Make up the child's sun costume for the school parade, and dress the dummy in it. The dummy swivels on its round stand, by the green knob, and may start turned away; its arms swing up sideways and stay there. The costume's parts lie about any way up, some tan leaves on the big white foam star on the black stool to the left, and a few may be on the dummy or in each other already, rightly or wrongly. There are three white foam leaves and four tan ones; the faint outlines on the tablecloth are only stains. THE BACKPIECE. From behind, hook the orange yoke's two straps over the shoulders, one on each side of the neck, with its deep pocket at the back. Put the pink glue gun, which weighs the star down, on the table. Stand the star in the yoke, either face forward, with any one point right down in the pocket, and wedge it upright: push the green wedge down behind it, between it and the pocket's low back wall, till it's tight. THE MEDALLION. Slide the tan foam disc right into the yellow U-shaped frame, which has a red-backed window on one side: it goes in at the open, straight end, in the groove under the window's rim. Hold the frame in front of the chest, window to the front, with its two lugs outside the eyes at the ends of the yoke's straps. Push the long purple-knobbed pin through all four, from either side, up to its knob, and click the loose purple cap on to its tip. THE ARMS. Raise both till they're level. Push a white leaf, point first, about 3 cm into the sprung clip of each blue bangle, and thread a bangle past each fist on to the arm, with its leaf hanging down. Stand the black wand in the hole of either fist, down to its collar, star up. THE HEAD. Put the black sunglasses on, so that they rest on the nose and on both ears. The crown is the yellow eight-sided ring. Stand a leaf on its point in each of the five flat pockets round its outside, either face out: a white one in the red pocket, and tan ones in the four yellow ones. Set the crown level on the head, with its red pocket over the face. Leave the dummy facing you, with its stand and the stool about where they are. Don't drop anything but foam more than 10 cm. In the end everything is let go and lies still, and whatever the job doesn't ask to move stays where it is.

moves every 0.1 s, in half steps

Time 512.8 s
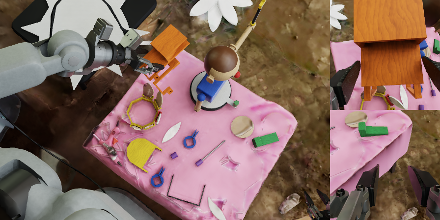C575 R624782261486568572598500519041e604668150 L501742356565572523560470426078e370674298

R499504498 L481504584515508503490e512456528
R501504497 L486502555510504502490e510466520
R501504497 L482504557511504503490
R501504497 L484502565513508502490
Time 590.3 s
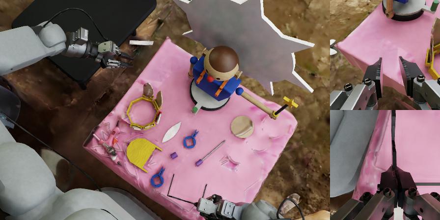C575 R534809248452587514528500596004e611678191 L479788371577564502503500400021e385676316

R498496501
hold
hold
hold
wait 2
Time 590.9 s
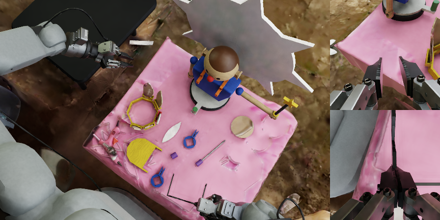C575 R534808249452587514528500596004e611677190 L479788371577564502503500400021e385675316

R511492492504508507497 L518490477511500499527
R526486484506518512497 L535480455521500496527
R535488480506522512497 L545474436520502494520
R531488482506520512497 L545476431520502494506
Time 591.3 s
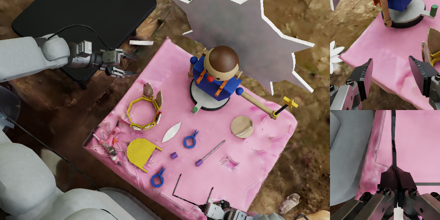C575 R538805247448582522537498593004e611676181 L484784365578562511504512401046e382672313

R531486482506522512497 L545476434521502493500
R533488481506522511497 L541478431520502494500
R528486485503522510497 L542482433520500494500
R528482492500524509497 L544484432521500496500
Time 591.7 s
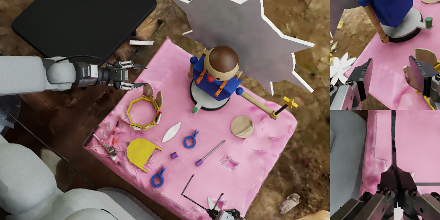C575 R544801244446576535553498585004e609674167 L493779354580556522505531405047e379669311

R525480496499524507497e487496444 L543486430519502497500
R516476505497524504497e486496451 L544486432520502494500
R509474513493524504497 L543490435521500493500
R504472516493522504497 L544496432518502495500
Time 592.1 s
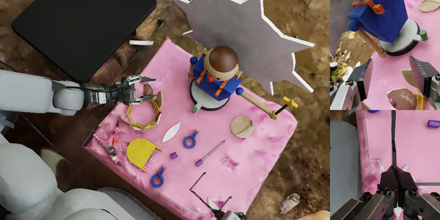C575 R548797245450576541567504574004e607672158 L501776343582549531506546412047e380672311

R506470524491522500497 L545496431519502497500
R503468528490522498497 L546496433522500495500e514546506
R500468530492518497497 L543498430520502494500e516552505
R499470528490520498497 L543500435520500494500
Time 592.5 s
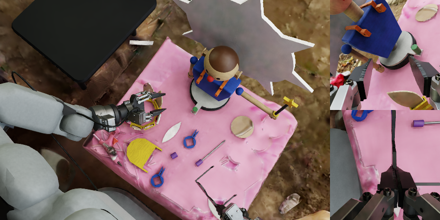C575 R549792249458580542578508562004e606670155 L510775331583540539507561421047e383680313

R500468530487522498497 L545498438522500495500
R497468529489518497497 L544502432518502495500
R496468531491518496497 L541506436520502494500
R495470534488520495497e506508515 L544508437522500495500
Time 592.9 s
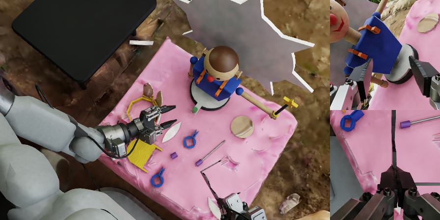C575 R550787254467586540587511548004e607669156 L519774320584530545510573432047e390693314

R493470533489516497497 L540514438521500496500
R488470533489516497497 L538516439521502496500e532580479
R493474533486518494497 L538520439523500497500e533584472
R489472535488516495497 L538518447521498496500
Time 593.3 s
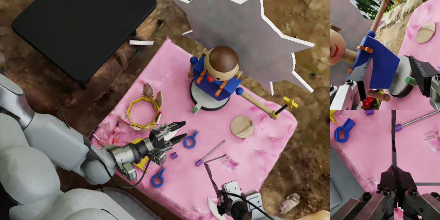C575 R549782260475590535593513534004e609670163 L527776308585520548512583445047e397709311

R493472538489516492497 L541518445520500494500
R493472538486516491496e517482581 L540520443522500495500
R489472540487514493497e518472590 L537524440521500498500
R496472545485518488497 L520516465512500498500
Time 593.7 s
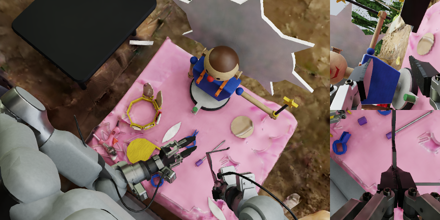C575 R548777266484595527598511519004e611668179 L534778298586510551515589457047e406721306

R494470548481522485497 L505510488e500516482
R488476563484516481497e494460657 L500504500e490504489
R488486563487510480497e479448660
R496496549489506479497
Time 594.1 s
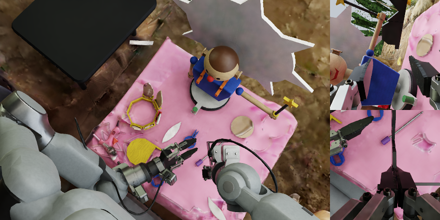C575 R544773276498599516600501507004e610662206 L535779297586509551515590458047e406723304

R495500539491504482497
R494504532495502487497e467466587
R495502530497500490497e468460573
R502502521496500488497
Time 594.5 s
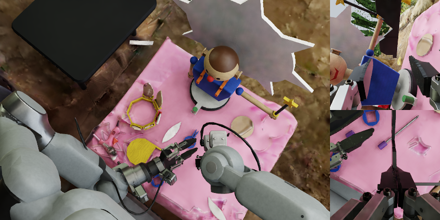C575 R543773281507599511600493506004e604656223 L535779297586509551515590458047e406723304

R501502520497500490497
R497504515496500493497
R498502514497500495497e475474538
R498502517499500494497e473470539
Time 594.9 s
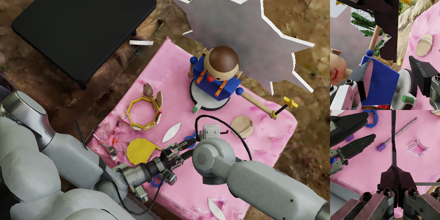C575 R541774284511599509599489506004e600653230 L535779297586509551515590458047e406723304

R504502516498500492497
R503502510
R503500505 Le492500493
R502500504 Le492500493
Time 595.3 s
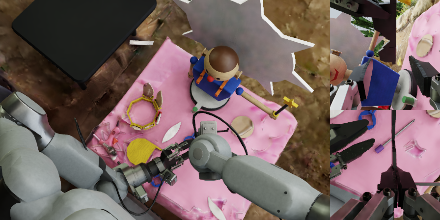C575 R542774285513599508599487506004e598651234 L535779297586509551515590459047e406724304

hold
hold
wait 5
L511500512
L518500522499500498500
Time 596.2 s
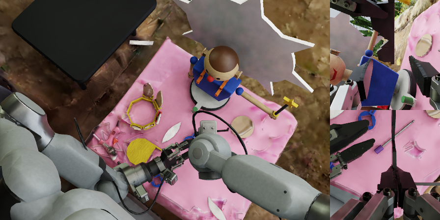C575 R542774285513599508599486506004e597651234 L535779297586510551515590458047e405724303

L521496523
L520498517501498497500
L519498510
L516498510
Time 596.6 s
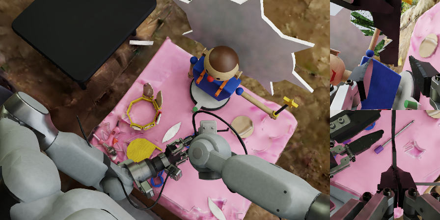C575 R542774285513599508599486506004e597651234 L539779301585508551516589458047e408725304

L514498509
L513498507
L513498507e500506491
L513498507e500508491
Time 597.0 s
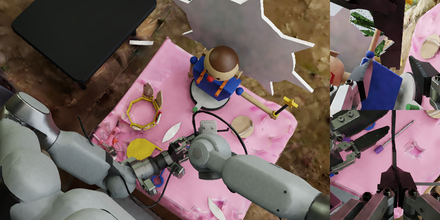C575 R542774285513599508599486506004e597651234 L541779303585508551516589459047e408725304

L510500506
L508500503499500498460
L504498500499500498460
L503498501499500498463
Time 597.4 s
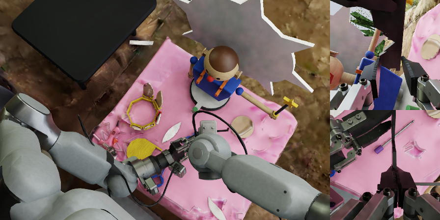C575 R542774285513599508599486506004e597651234 L542779303586508551517589458027e408726303

L502498499500500500474
L502498499500500500474
L502498499500500500474
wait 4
R500500500500500500514
R500500500500500500514
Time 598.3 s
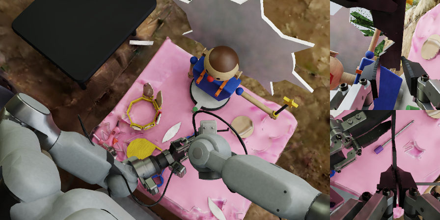C575 R542774285513599508599486506009e597651234 L542779304585508551517589458027e408726303

R500500500500500500511
hold
hold
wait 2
R496478497
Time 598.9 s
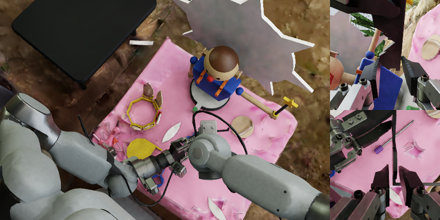C575 R542773285513599508599486506016e597650234 L542779303586508551517589458027e408726303

R494456497
R493440499
R495440498
R496464500
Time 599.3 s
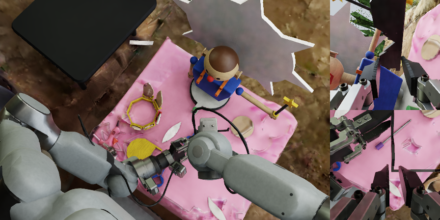C575 R541764285514599508599486506016e597644232 L542779303586508551517589458027e408726303

R498486501
hold
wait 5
L484500526503496489490
L469498552508492480490
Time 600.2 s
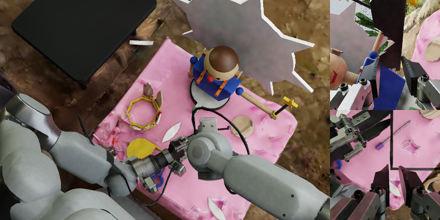C575 R540763284513599508599486506016e597644231 L541778306585502552523588459027e408726303

L462508565511490483490
L471496549493496483490
L483482532476500481490
Re493486504 L486468525470502482490
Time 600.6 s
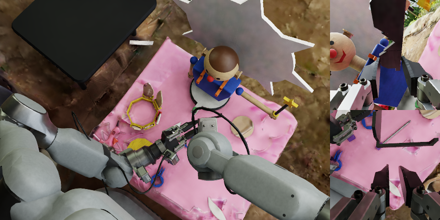C575 R540763284513599508599486506016e597643231 L536776314584496554535580452027e406724303

Re491484505 L491464518468504483490e465476502
R495514507505486497540 L492464515467504484490e466476500
R488530511512472496540 L493466517466502482490
R479540504514464497529 L496466513468504483490
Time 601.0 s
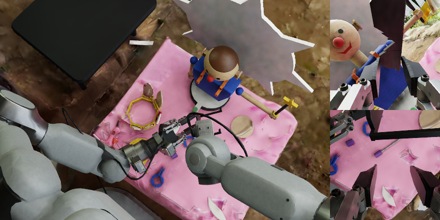C575 R540765288514597517597483518050e597644232 L535770316585498553543561433027e400720304

R479542502512464498510 L498468513468504483490
R480540501512466498500e495508512 L498466514467504484490
R484540504512466498500e490500514 L502464512467504484490
R486538503513464495500 L503462514468504483490
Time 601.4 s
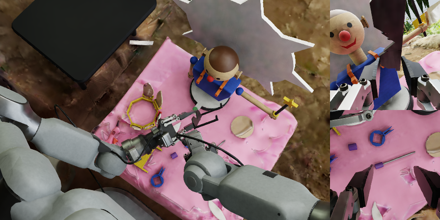C575 R536772291510594532589477540055e597647234 L534765318586502550546537419027e397715305

R487538505513466495500 L502464512468504483490e479482499
R480542501512466496500 L501466515468504483490e478482498
R482542505512466496500e491512518 L500468513468502483490
R484542504512466496500e490512516 L502468512468502483490
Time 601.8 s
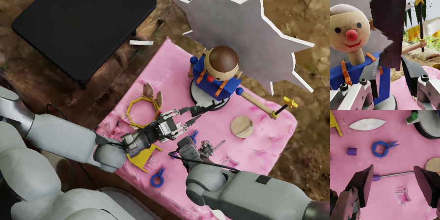C575 R532779294503590544576469558055e596650236 L535759320588503548548510413027e393711306

R488542506513466495500 L504468512467504484490
R488542506513466495500 L503466514468504483490
R488542506513466495500 L504464516468504483490
R490542507513466495500e506536499 L505466513468504483490e482490491
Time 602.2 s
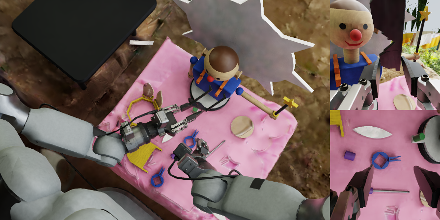C575 R529785297493584554558460571055e595653238 L536754322589504544544482412027e392707307

R490542507512466496500e510542493 L507464514470502482490e481496485
R491544509512468496500 L504468516468500483490
R490542512513466495500 L505468513468502483490
R496530505507480496500e504528495 L505468513468502483490
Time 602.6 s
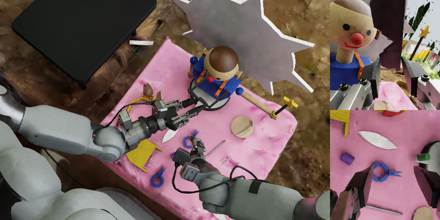C575 R526791299482579558540452578055e595658239 L537749324590504543541458419027e389706306

R505516497e515526481 L507466514468502483490e484502481
R502504499 L508466516468502483490e481508472
L507468517467502481490
L507470514467502481490
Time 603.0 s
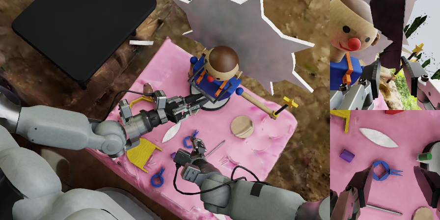C575 R527793299482579558538451578055e597662237 L539743327592503540531432434027e387707303

Re509514486 L509472513468502483490
Re510514486 L512474514468500485490e493520474
L515476517468500485490e494530467
L519476519467498484490
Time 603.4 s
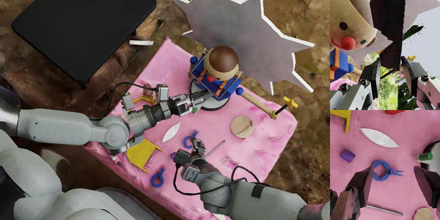C575 R527793299482579558538451579055e598663235 L542740329592503539523414453027e387710300

L523480522467496484490
L526484520467496484490
Re508510489 L525486521469496484490
Re507510487 L514490518484498490490e509526482
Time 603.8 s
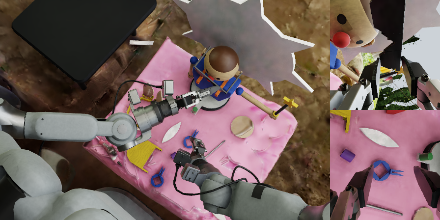C575 R527793299482579558538451579055e598664234 L547737332592503540514404475027e389716297

L508496516484498490490e507524478
L506508520478496489490
L506508520481496490490
L503504514491498496490
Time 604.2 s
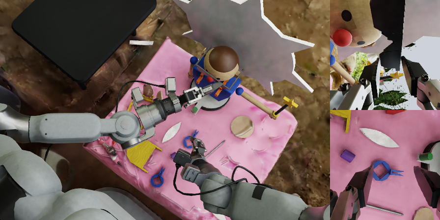C575 R527793299482579558538451579055e599664233 L549738334591502541508401488027e391720294

L501504511493498495490
L502504512487498493490
L503508514486498494490
Re504508491 L501504515487498493490
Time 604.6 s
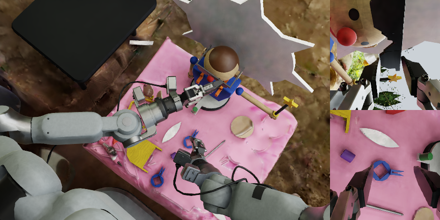C575 R527793299482579558538451579055e599665233 L549739335591502541504400497027e392722293

Re506508490 L503506514489498492490
L499504512494498497490
L497502508
L498500505
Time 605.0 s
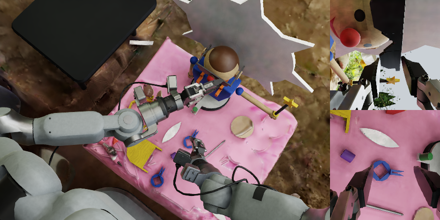C575 R527793299482579558538451579055e600665232 L550740336591502541501400501027e393723292

L497500504
L497500504
L497500504
L497498504
L497498504
L497500504
L497500504
L497500504
L497500504
L497500504
L497500504
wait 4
L501504502
L499510503
L499514503
